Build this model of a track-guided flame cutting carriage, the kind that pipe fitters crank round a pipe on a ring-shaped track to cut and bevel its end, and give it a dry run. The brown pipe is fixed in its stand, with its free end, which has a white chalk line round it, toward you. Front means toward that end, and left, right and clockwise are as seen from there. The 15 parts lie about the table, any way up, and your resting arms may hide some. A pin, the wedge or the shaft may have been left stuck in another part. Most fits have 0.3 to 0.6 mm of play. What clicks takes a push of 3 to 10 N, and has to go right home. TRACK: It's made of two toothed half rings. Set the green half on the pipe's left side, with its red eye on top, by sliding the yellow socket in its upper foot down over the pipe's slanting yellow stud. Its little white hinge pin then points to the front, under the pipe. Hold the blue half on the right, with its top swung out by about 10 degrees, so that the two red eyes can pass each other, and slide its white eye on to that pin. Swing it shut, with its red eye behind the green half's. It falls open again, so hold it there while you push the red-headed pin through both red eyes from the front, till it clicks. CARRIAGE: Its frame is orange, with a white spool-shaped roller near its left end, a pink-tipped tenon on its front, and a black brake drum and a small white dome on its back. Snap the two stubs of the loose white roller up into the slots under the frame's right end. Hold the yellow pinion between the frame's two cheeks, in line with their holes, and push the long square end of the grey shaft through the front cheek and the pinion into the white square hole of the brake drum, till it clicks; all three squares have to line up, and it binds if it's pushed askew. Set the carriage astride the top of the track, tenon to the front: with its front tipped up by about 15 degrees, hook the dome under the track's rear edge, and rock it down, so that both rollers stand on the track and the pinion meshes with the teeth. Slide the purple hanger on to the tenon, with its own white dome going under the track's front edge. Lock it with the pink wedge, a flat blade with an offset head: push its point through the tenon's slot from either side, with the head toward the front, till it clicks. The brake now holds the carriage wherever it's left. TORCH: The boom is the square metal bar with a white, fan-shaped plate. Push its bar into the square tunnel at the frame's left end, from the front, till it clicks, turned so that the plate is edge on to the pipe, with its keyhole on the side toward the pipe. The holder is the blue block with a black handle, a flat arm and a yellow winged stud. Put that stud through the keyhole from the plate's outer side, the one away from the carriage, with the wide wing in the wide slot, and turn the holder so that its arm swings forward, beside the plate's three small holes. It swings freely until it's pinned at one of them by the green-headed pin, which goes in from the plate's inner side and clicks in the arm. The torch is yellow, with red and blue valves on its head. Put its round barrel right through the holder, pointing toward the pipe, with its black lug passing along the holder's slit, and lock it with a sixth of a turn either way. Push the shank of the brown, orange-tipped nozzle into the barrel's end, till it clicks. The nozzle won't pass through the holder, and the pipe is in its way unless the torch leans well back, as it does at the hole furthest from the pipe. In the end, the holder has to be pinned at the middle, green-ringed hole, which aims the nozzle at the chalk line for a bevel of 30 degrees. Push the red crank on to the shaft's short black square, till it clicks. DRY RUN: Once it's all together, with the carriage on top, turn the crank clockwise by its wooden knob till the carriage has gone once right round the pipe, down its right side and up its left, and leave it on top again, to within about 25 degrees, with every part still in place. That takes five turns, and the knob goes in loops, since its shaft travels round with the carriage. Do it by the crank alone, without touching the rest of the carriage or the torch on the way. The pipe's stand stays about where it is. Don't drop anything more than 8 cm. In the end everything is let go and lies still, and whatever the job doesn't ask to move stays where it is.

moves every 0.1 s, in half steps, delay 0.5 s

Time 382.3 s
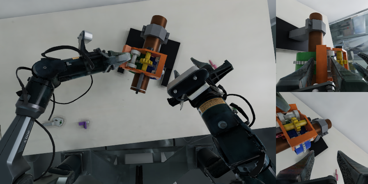C588 R533602272483565574574459554050 L491618280583546532552416484036

L483498491
L483500491
L480498489
L479498490
L484500493
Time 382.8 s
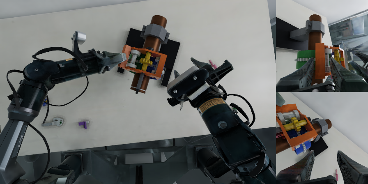C588 R533602272483565574574459554050 L488616280583545533552416484036

L490504493
L494506494
L494506494
L494504494
L494504494
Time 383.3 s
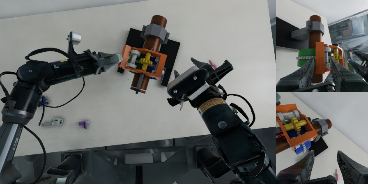C588 R533602272483565574574459554050 L486614279583544534551416484036

L494504497
L496502499
hold
hold
hold
hold
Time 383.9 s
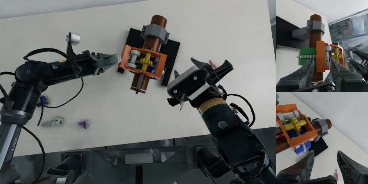C588 R533602272483565574574459554050 L485614278583545533552416484036

L487494496
L475486491
L456502490493496501500
L445520490486490503500
L436542490477484506500
L434554490472482506500
L441550491475482506500
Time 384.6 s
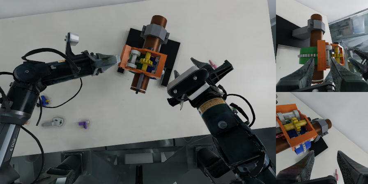C588 R533602272483565574574459554050 L483614278583545532552416484036

L442550487473482504500
L439552484473480504500
L445546484475482503500
L443548480473482504500
L441548477472480503500
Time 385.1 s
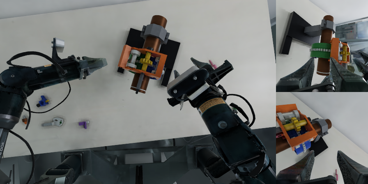C588 R533602272483565574574459554050 L472618276580551533555416497036

L448544476475482503500
L446544472473482501500
L445546467470480501500
L453540470475482500500
L453542465473482501500
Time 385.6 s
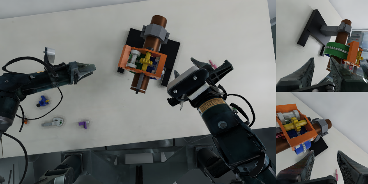C588 R533602272483565574574459554050 L459629272573560533556420523036

L451544459472480500500
L458538463475482500500
L458540458472482500500
L456542453470480499500
L463534458475484500500
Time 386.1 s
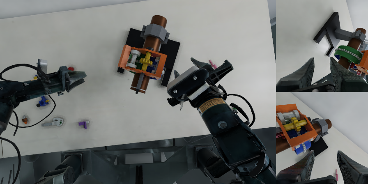C588 R533602272483565574574459554050 L447638266568567531552427545036

L463536452473482499500
L462538445470480499500
L469532455476482499500
L472532449473480499500
L469534441469478497500
